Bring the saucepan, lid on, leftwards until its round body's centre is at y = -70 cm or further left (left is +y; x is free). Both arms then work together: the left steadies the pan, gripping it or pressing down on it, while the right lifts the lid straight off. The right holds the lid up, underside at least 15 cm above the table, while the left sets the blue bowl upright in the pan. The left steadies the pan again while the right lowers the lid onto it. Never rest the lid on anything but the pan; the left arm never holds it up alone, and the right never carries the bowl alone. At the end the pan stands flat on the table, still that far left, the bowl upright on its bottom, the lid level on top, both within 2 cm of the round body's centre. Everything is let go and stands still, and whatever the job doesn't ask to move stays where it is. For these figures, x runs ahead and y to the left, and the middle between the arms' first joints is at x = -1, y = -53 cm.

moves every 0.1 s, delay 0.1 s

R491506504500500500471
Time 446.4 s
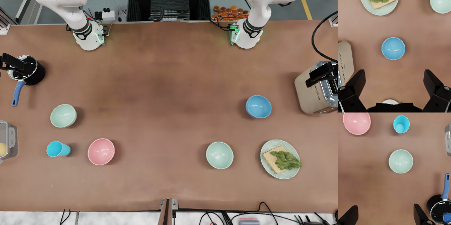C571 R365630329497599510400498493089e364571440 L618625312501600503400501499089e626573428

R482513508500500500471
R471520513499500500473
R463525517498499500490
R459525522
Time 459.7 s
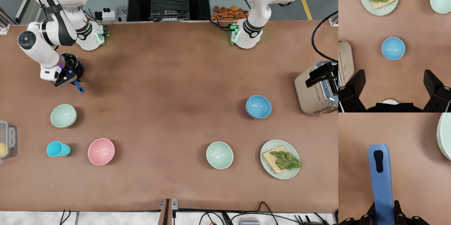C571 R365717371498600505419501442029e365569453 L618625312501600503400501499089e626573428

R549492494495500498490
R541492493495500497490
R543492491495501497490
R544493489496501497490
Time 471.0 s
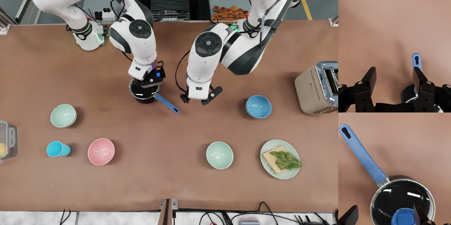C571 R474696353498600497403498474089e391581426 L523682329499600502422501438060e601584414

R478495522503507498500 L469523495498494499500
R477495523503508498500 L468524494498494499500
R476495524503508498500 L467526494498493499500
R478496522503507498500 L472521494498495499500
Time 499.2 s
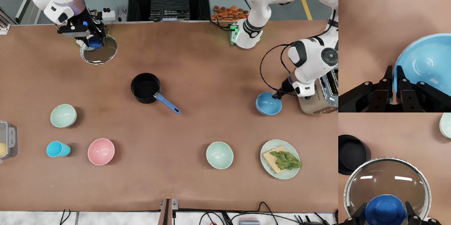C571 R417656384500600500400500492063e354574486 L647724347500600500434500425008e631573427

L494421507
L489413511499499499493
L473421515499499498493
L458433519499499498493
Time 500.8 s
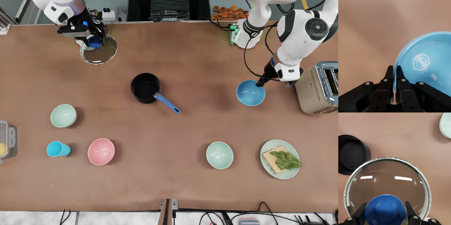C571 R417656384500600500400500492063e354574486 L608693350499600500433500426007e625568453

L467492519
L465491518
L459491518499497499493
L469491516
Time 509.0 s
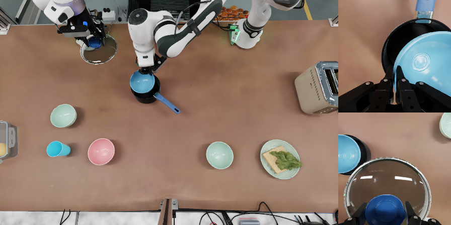C571 R417656384500600500400500492063e354574486 L473702374500600500435500424007e579597415

hold
L501503500
L501506500
L502509500
L502511500
L501512500
L500511500
L499511500
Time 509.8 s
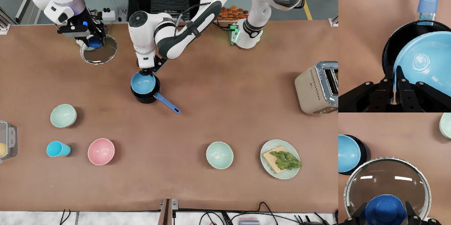C571 R417656384500600500400500492063e354574486 L474704374501600500435501424007e579598415

L498511500
L498512500
L498513500
L499513500
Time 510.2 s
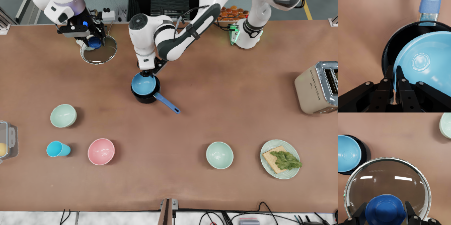C571 R417656384500600500400500492063e354574486 L474707374502600500435501424007e578599414

L499512501
L499511501
L499511501
L499512501
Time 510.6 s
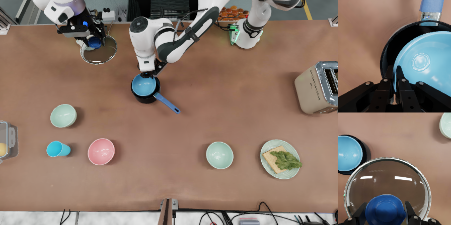C571 R417656384500600500400500492063e354574486 L474710374502600500435501424007e577600414

L500513501
L500513501
L500512501
L500512502
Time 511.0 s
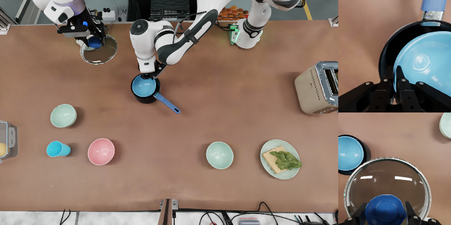C571 R417656384500600500400500492063e354574486 L474713373502600500435501424007e577601413

L500512502
L500512502
L501512502
L501513502
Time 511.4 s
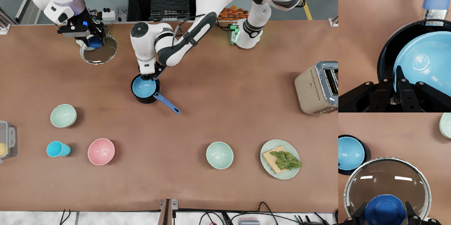C571 R417656384500600500400500492063e354574486 L474715373502600500435501424007e576602413

L501511502
L501511502
L501511502
L501512502
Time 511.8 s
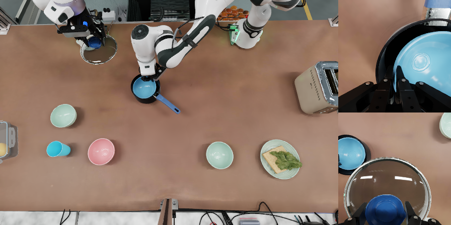C571 R417656384500600500400500492063e354574486 L474718373502600500435501424007e575603412

L501513502
L501513502
L501512502
L502509502
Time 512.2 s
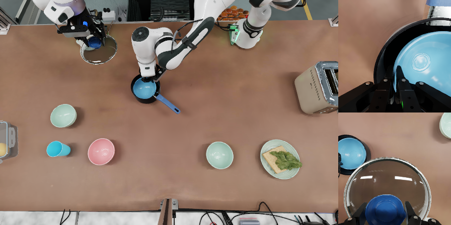C571 R417656384500600500400500492063e354574486 L473720373502600500435501424007e575604412

L500500500500500500493
hold
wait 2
L500500500500500500514
L500500500500500500511
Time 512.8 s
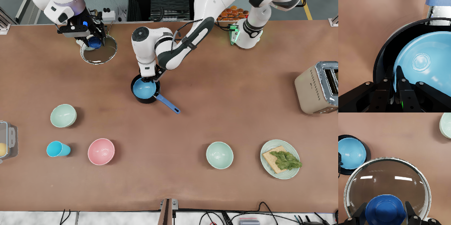C571 R417656384500600500400500492063e354574486 L473720373501600500435501424007e575604412

L500500500500500500511
hold
hold
hold
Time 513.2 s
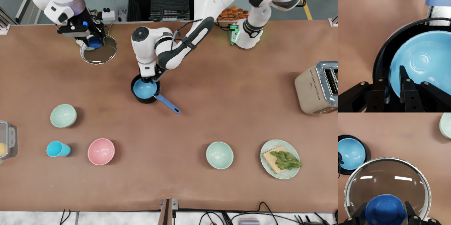C571 R417656384500600500400500492063e354574486 L473721373502600499434501424017e575604412

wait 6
L500494501
L500488501
L501474501
L502460501
L503455503
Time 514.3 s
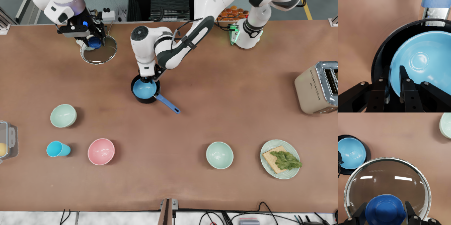C571 R417656384500600500400500492063e354574485 L473717372502600498435500424017e575603413

R507505497 L509453497
R514509494 L516456490
R517511493 L518465488503501501500
R528517488 L523477481503501501500
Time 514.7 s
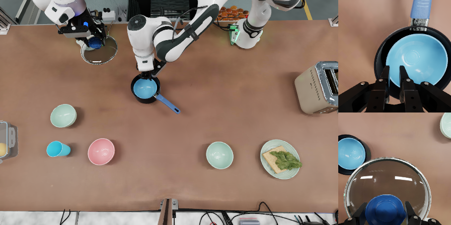C571 R417657384500600500400500492063e355574485 L474705369502600497435499424017e577600414

R536521484 L526488476504501501500
R542523482 L528495474504502501500
R546525481 L530498472504502501500
R548526480 L530498472503502501500
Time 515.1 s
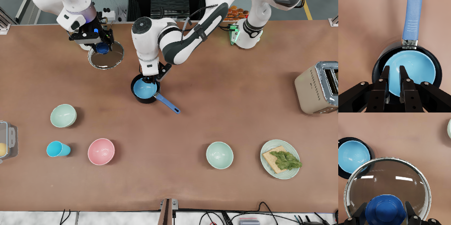C571 R425663380499600499400499491063e359572478 L480701360502600497436499424017e581598413

R547525480 L529498474503501501500
R547525481 L529497474503501502500
R547524481 L528497474503502502500
R545524481 L527496473503502502500
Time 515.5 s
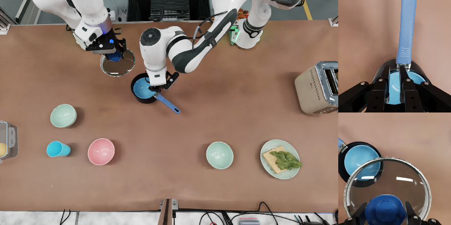C571 R438672375499600500400499491063e367570465 L488702348503600498436500423017e584598409

R545524480 L527496472502502502500
R544524479 L526495472502501503500
R540523479 L523496474502501503500
R530518482 L517496482502502503500
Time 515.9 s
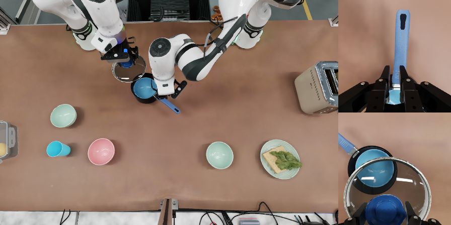C571 R449678371501600501400501492063e373570455 L496702339503600498436500423017e587598407

R526515484 L512500487502502503500
R522512486 L508504491502502503500
R520510487 L506507493502502503500
R518509488 L504508494502501503500
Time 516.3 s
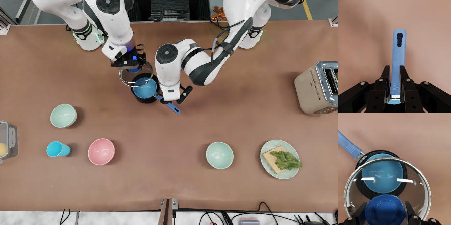C571 R456682368501600502400501492063e377571446 L500702334503600498436500424017e589598405

R516508489 L503509494503501503500
R514508490 L502510495503501504500
R512507491 L501510495503502504500
R512507492 L500509495502502504500
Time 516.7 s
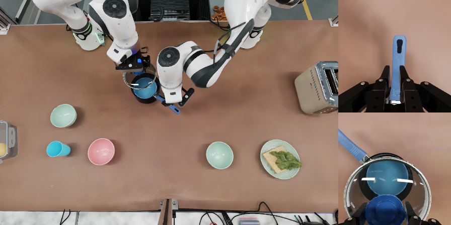C571 R460685366501600502400501492063e380572442 L502703332503600498436501423017e589598405

R511506492 L500509495502502504500
R511506492 L500508495502501504500
R509505493 L499506497502501503500
R506503494 L498505498502501503500
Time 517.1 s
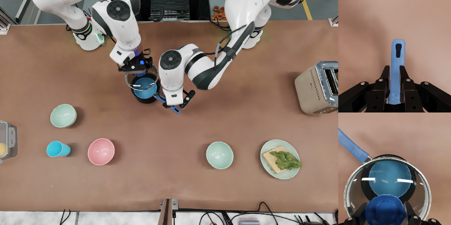C571 R462686365501600502400501492063e381573440 L503705330503600498436501423017e589599404

R505502495 L497504499502502503500
R503501495 L497504499502502504500
R503501495 L497504499502502504500
R503502496 L497504499502502504500
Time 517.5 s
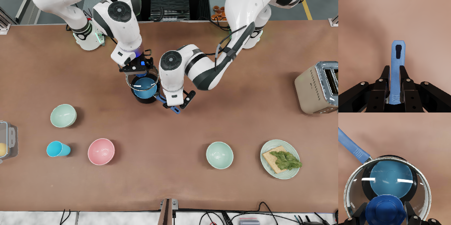C571 R463686364501600503400501492063e382573439 L503705330503600498436501424017e589599404

R503502496 L497504500502501503500
R503502496 L497504500502501503500
R503502496 L497504500502501503500
R503502496 L497504500502501503500
R503502497 L497504500502501503500
R502501497 L497504500502501503500
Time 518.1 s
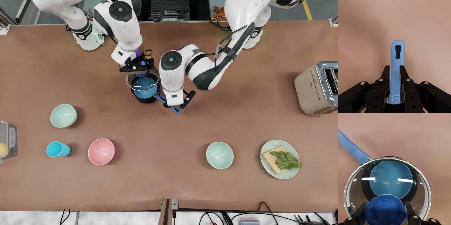C571 R464687364500600501400500492063e382574439 L503705330503600498435500424017e589599404

R501501498 L497503500502501503500
L498503499502501503500
L499501500
hold
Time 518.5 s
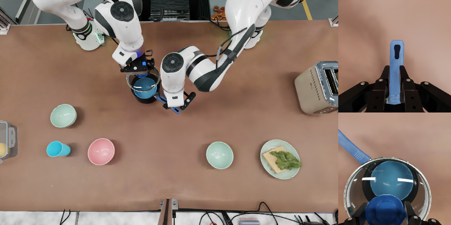C571 R464687364500600501400500492063e382574439 L503706330501600499435500424017e589600403

L498499502
L498499502
L498499502
L498499502
hold
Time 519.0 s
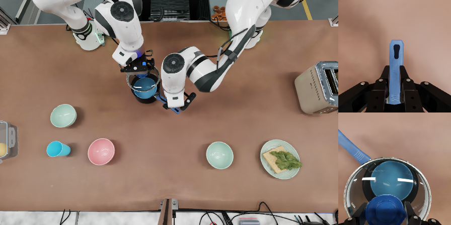C571 R464687363500600500400500492063e382574439 L503706330500600500435500424017e590600403

hold
hold
hold
L500506500500500500537
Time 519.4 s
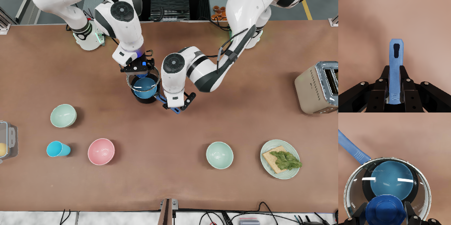C571 R464687363500600500400500492063e382574439 L502706330500600500435500424017e590600403

L500511498500501500537
L500519498500501500537
L500523498500501499524
L501523498499501499512
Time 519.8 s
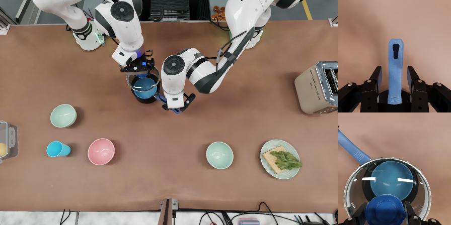C571 R464687363500600500400500492063e382574439 L502708330499600501434500425048e589601402

L502520498
L502516497
L504512497
L505510496498501498500
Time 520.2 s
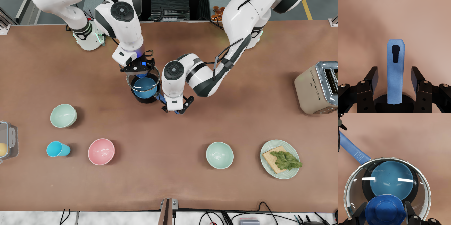C571 R464687363500600500400500492063e382574439 L501715330498600502434500425055e588603400

L505510496498501498500
L505510496497501498500
L504510496497501498500
L505507497497501497500
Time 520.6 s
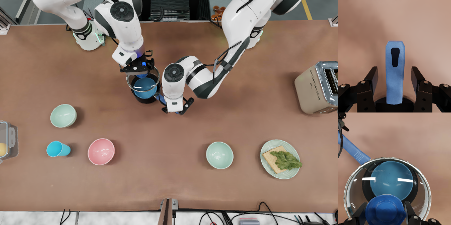C571 R464687363500600500400500493063e382574439 L501717330498600502434500425055e588605399

L505504497497501497500
L505502497497501497500
L505501496497501497500
L505501496497501497500
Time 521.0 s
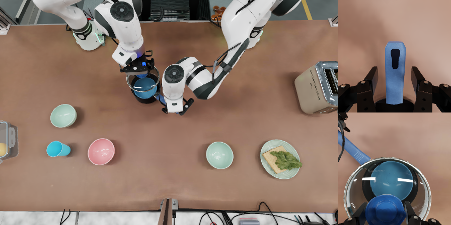C571 R464687363500600500400500493063e382574439 L501719330498600503434501425055e588605399

L505501496497501497500
L505501496497501497500
L505501496497501497500
L504501497497501497500
L503500498498501498500
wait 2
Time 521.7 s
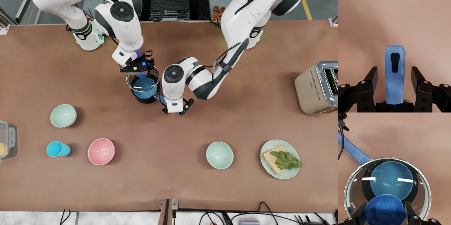C571 R464687363500600500400500493063e382574439 L502719329499600501434500425055e588605399

hold
L501499500499500499460
L501499500499500499460
L500499500499500499460
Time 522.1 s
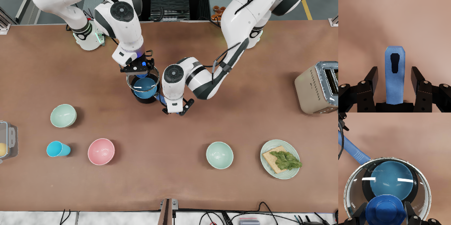C571 R464687363500600500400500493063e382574439 L502719329500600501433500425047e588605399

L501499500499500499461
L501499500499499499472
L501499500499499499472
L501499500499499499472
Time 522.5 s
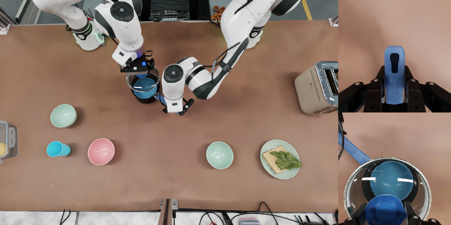C571 R464687363500600500400500493063e382574439 L502719329500600501433500426028e587605399

hold
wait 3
R499507500
R499515499
R499528498
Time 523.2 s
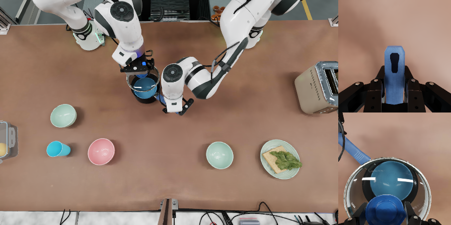C571 R464687363500600500400500492063e382574438 L502719329500600500433500426028e587605400

R499537498
R500541498
R501533498
R502529498
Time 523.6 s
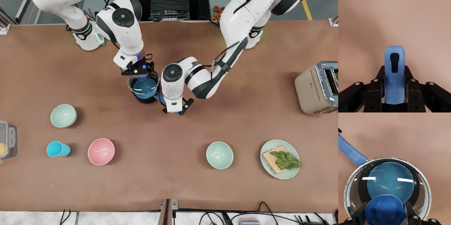C571 R463694363500600500400500492063e383575437 L502719329501600500433500426028e587605400

R502524497
R501522498
R500521498
R500520499
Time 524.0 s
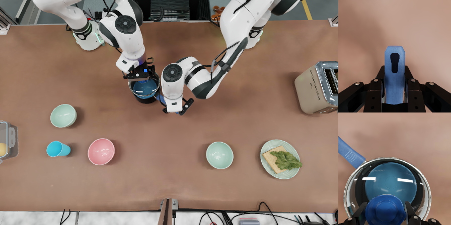C571 R464699363500600500400500491063e385576434 L502719329501600500434500425028e587605400

R500519499
R500519499
R500519498
R500517498
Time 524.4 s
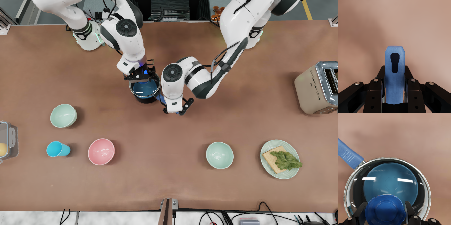C571 R464703363500600500400500491063e385577432 L502719329501600500434500425028e587605400

R500514498
R499512499
R499510499
R499509498
